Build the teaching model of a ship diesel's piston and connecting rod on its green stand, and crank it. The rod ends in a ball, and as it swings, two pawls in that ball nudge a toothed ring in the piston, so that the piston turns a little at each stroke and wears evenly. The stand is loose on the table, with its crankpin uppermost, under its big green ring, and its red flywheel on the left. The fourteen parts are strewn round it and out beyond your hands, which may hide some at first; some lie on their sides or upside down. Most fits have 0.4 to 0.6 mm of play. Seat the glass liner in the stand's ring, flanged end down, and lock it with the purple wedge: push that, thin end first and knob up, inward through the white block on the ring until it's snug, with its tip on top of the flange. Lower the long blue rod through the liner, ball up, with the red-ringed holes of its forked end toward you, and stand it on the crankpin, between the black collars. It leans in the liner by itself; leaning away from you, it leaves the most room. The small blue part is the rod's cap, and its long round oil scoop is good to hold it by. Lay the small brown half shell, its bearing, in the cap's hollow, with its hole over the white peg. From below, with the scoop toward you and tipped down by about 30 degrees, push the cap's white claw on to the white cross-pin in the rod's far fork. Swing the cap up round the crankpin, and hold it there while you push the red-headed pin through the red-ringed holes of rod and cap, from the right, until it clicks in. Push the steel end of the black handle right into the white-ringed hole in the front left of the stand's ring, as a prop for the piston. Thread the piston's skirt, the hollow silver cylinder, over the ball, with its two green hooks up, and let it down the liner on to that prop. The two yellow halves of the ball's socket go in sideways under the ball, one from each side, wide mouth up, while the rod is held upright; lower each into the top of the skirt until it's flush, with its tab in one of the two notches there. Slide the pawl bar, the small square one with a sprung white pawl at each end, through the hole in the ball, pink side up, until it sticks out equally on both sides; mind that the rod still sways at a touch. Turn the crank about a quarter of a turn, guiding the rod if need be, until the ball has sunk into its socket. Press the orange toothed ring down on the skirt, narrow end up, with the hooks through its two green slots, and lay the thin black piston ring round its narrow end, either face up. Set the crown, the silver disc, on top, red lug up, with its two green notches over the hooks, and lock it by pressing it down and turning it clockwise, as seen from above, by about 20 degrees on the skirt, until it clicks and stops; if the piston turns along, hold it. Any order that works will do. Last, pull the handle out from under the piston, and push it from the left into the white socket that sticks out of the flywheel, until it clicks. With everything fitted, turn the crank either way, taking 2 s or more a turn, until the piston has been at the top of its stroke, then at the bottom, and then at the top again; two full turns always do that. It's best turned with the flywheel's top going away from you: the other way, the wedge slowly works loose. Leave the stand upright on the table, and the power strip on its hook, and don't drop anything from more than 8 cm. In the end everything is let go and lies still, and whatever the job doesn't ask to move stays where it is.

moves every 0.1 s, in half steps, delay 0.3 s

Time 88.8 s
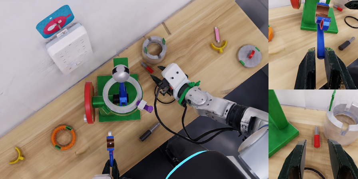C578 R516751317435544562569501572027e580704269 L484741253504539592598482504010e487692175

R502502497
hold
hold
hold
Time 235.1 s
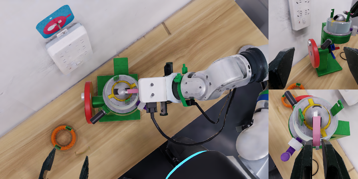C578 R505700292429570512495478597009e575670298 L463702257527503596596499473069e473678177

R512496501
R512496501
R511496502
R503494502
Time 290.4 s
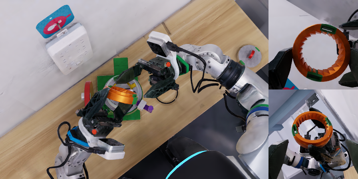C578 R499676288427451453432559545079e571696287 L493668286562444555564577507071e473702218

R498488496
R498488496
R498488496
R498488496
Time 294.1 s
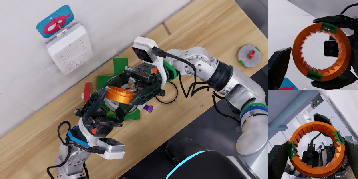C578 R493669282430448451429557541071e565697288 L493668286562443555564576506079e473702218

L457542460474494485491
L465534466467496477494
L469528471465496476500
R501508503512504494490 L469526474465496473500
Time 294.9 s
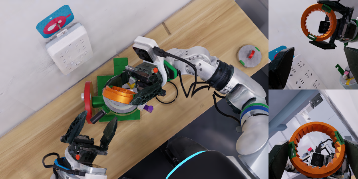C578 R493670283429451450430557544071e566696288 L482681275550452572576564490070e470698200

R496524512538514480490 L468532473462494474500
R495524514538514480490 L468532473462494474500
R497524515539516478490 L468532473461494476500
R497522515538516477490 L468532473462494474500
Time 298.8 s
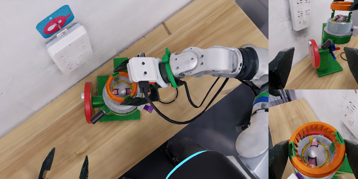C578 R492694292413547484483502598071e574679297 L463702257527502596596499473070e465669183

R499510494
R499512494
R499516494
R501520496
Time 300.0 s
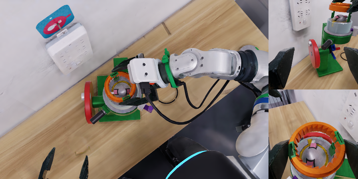C578 R491694292411543483481499598071e574680296 L463702257527502596596499473070e465669183

R508524496497500491490
R508516496497500491490
R508510496498500492490
R509502497498500492490
R509496497498502492490
R506498495
R503502492
R500500493
R499500494
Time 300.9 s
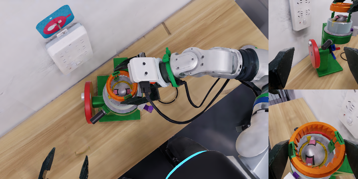C578 R492695293413546485483500598071e574679296 L463702257527502596596499473070e465669183

R499502494
R499500494
R499500494
R499500494
R499500494
R499500494
R501500496
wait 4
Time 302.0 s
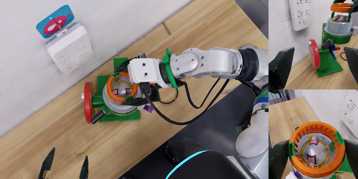C578 R493695292413547484482500598071e574679297 L463702257527502596596499473070e465669183

R500504500
R500506500
R499508502
R499510502
R499510502
R501506503
hold
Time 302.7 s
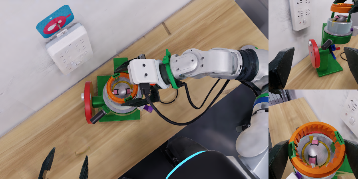C578 R492695292413546484482501598071e574680296 L463702257527502596596499473070e465669183

hold
hold
hold
R500508500502500501490
R500512500
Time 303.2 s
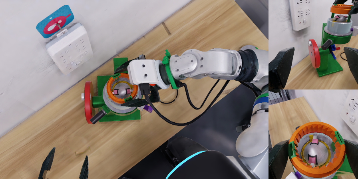C578 R492696292413547484482501598071e574680296 L463702257527502596596499473070e465669183

R500512500502488501490
R499506497503478502490
R501504498502468501490
R501502498503464499490
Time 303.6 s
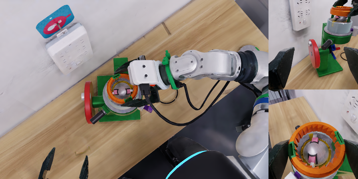C578 R492697292413546483481501598071e574680296 L463702257527502596596499473070e465669183

R501500498503462499490
R501500498503462499490
R501502498503464499490
R501500498503464499490
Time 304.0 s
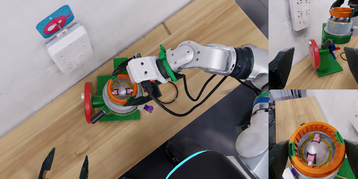C578 R493698292417546468464500593071e573680297 L463702257527502596596499473070e465669183

R502500497502462501490
R501500498503462499490
R501500498503462499490
R503500499503462499490
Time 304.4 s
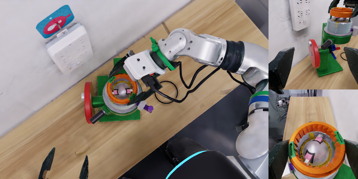C578 R493698291426546451444499583071e569679298 L463702257527502596596499473070e465669183

R503498499500476500490
R501498498500488500490
hold
R500496500
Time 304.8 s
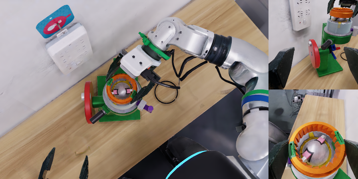C578 R493698291439547436427498568071e563678300 L463702257527502596596499473070e465669183

R500494500
R498494499
R498494499
R499496502
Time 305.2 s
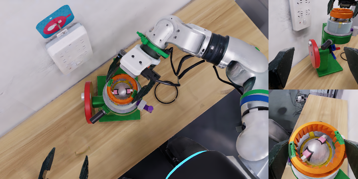C578 R493699291441547434425499566071e561678300 L463702257527502596596499473070e465669183

R499496502
hold
hold
hold
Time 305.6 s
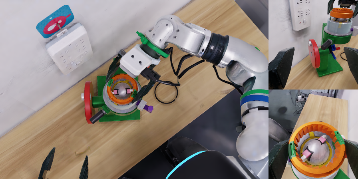C578 R493698291441547434425499566071e561678300 L463702257527502596596499473070e465669183

hold
R500504500
R500510500
R500516500
R501522498
R503526499
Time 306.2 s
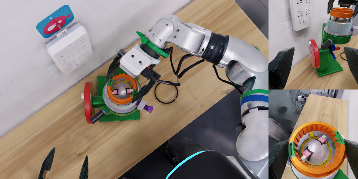C578 R493698291441547434425498566071e561678300 L463702257527502596596499473070e465669183

R502526497
R503520499
R502516497
R504512498
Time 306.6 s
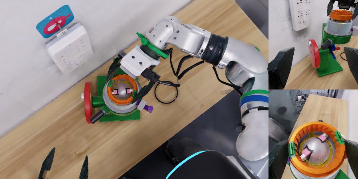C578 R493700291441546434425498566071e561679299 L463702257527502596596499473070e465669183

R504510498
R502508497
R502508497
R501508498
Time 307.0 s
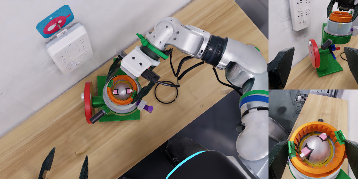C578 R493701291441546434425497566071e561680299 L463702257527502596596499473070e465669183

R501506498
R501504498
R503504499
R501504498
R501504498
R500504500
hold
R500502500
hold
R500502500498500499514
R500502500498500499510
R500498500498500499507
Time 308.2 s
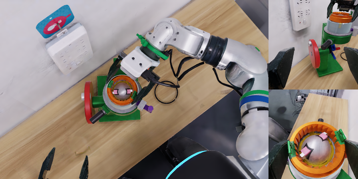C578 R493702291441546434425498566071e561680299 L463702257527502596596499473070e465669183

R499496502
hold
hold
R506470509
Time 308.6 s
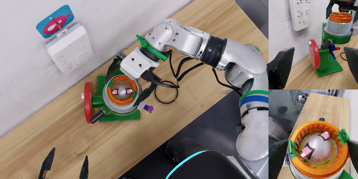C578 R493702291442547433424499565079e561680299 L463702257527502596596499473070e465669183

R511444515502500501500
R526436530501506503500
R536448539499510504500
R543492532499518502500
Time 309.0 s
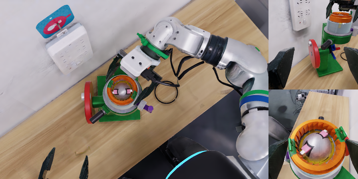C578 R494701292442548435425499567079e562679299 L463702257527502596596499473070e465669183

R546530517498522499500e563496486
R544550506501524498500e567500481
R538552497501522498500
R535558495501524498500
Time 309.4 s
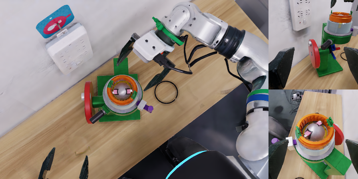C578 R501696299436549441432500573079e568675299 L463702257527502596596499473070e465669183

R536558498503524499500
R521532498503514502500
R519530501503514502500
R525544503503518499500
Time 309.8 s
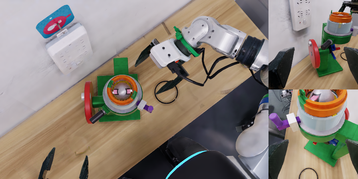C578 R510708300430553452445503584079e579676295 L463702257527502596596499473070e465669183

R537564503502524497500
R520538502506516499500
R519540504507514497500
R524552504506518495500
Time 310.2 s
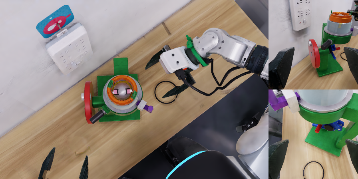C578 R515717300426555461456504590079e585677292 L463702257527502596596500473070e465669183

R535572502503522492500
R524548504503514495500
R523550506505514493500
R524560507506516492500
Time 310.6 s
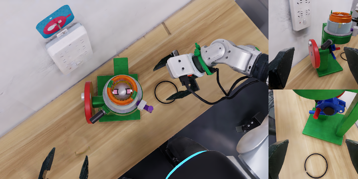C578 R519725301424557470465503594079e588678289 L463702257527502596596500473070e465669183

R531574504504520491500
R524552504503514492500
R520544502503510492500
R518542503503508492500
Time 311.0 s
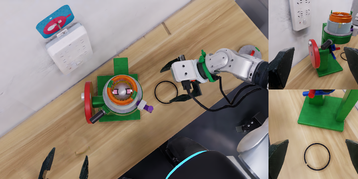C578 R524736302424562480477503597079e589682286 L463702257527502596596500473070e465669183

R517544500503508492500
R517536500502508494500
R516530499502506494500
R512526496501504496500
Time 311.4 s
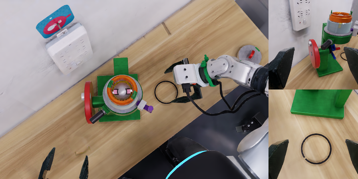C578 R526744303425565487484501599079e589685285 L463702257527502596596500473070e465669183

R512524496501504496500
R511522495
R512522494501504496500
R512522494
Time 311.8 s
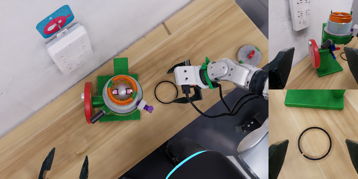C578 R527748304426567491488501599079e588687284 L463702257527502596596500473070e465669183

R510516492
R507510493
R506506492
R506506492
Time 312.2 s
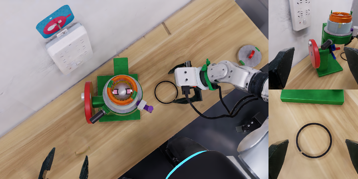C578 R528751304427568493491500600079e588688283 L463702257527502596596500473070e465669183

R506506492
R506504492
R503504492
R502502497
hold
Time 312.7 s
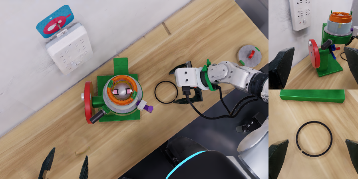C578 R529752304427569493491500600079e588689283 L463702257527502596596500473070e465669183

hold
hold
hold
R494518498
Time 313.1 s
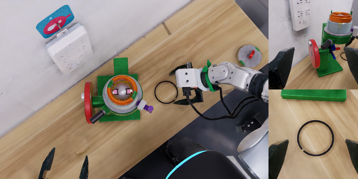C578 R529752304428569493491500600079e587689283 L463702257527502596596500473070e465669183

R487536498
R484544501
R486542503
R492534504
R492528502
R496514502
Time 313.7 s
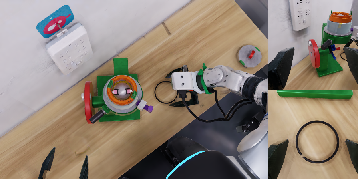C578 R527758303427568493491501600079e584693282 L463702257527502596596500473070e465669183

R499506502
R502504501498500499480
R502504501498500499480
R501504498498500499488
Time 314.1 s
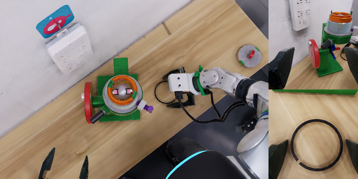C578 R525761303427568494491500600079e580696282 L463702257527502596596500473070e465669183

R501504498499502497489
R501502498499502497489
R499482497
R502462497
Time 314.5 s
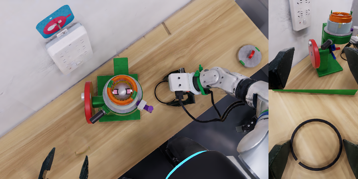C578 R525761303427568493491500600071e580696282 L463702257527502596596500473070e465669183

R496446495
R487436498498500506490
R487454501498500506490
R490474500
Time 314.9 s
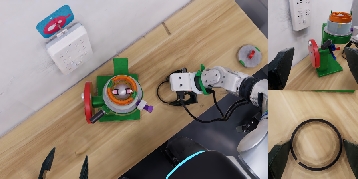C578 R527759303430571493491500600071e583693283 L463702257527502596596500473070e465669183

R490488500
R493492503
R495492504
R495492504
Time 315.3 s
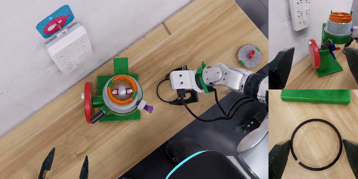C578 R526753303429570493490500599071e586690284 L463702257527502596596500473070e465669183

R495492504
R496494502
hold
hold
hold
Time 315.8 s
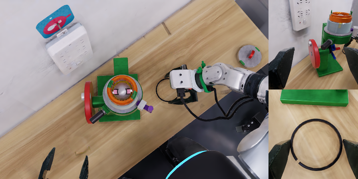C578 R526752303428569493491500600071e586690284 L463702257527502596596500473070e465669183

hold
R493458500500498500490
R484414501499494502490
R476386496498490503490
R468380493497490505490
R470378494498490503490
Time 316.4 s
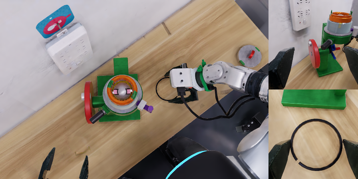C578 R526748304428569493490500599071e587687284 L463702257527502596596500473070e465669183

R471378497498490503490
R470380498498488503490
R468382500497486505490
R468382504498484503490
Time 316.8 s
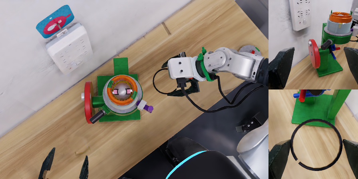C578 R522727304428568489484499599071e590675288 L463702257527502596596500473070e465669183

R467384506498482503490
R456394501497478501490
R450404499497476501490
R445442481498476496490
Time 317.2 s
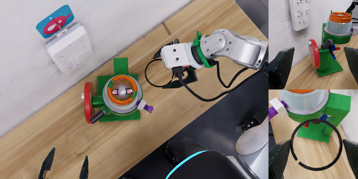C578 R515705304427566481473499596071e587667292 L463702257527502596596500473070e465669183

R448476476500482493490
R449492468502484494490
R469496486503492495490
R474504492505496496490
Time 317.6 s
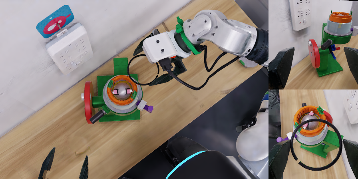C578 R505689300431564467456499590071e577665298 L463702257527502596596500473070e465669183

R472510491504496498490
R469510486504494501490
R474506492504496501490
R478504497504498501490
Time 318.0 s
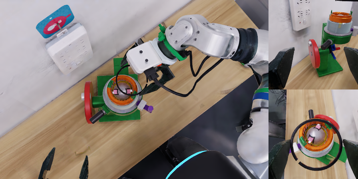C578 R499689295436566461448500586071e569665301 L463702257527502596596500473070e465669183

R483500503
R488502506
R490506510
R493510510
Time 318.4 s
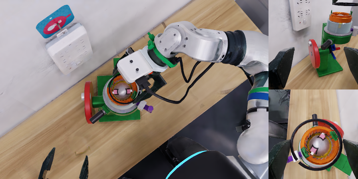C578 R495691291438566458444501583071e565667301 L463702257527502596596500473070e465669183

R494514508
R494512508
R492504509
R493498507
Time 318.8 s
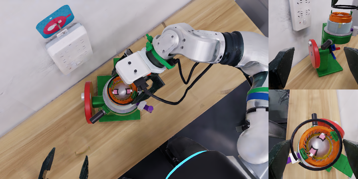C578 R495693291438566458445501583071e565668301 L463702257527502596596500473070e465669183

R494496508
R494496508
R494496508
R494496508
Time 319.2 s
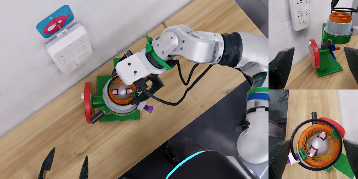C578 R495695291438566458445501583071e565669301 L463702257527502596596500473070e465669183

R494496508
R497496505
R498496503
hold
hold
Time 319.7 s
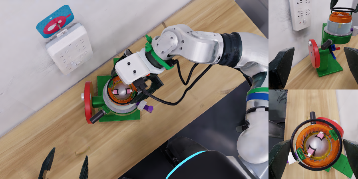C578 R494695292438567459445500584071e565669301 L463702257527502596596500473070e465669183

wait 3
R500502500
R499504502
R499508502
R500512500
R501516498
R501518498
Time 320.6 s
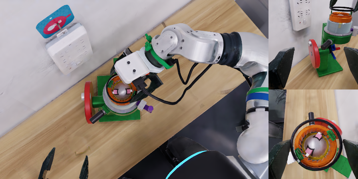C578 R494694293437567460445498584071e565669301 L463702257527502596596500473070e465669183

R501514498
R501512498
R501512498
R503514499
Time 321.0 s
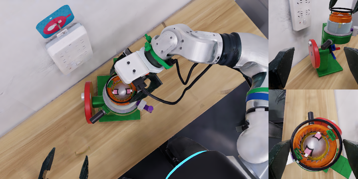C578 R494695293437566460445498584071e565669301 L463702257527502596596500473070e465669183

R503514499
R501514498
R501514498
R503514499
R503510499
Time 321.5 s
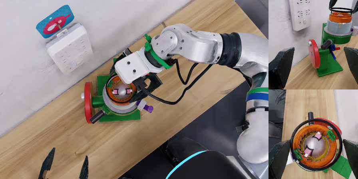C578 R494695293437566460445498583071e565669301 L463702257527502596596500473070e465669183

R504508498
R504506498
R506502499
R504506498
R503508499
R501510498
R501514498
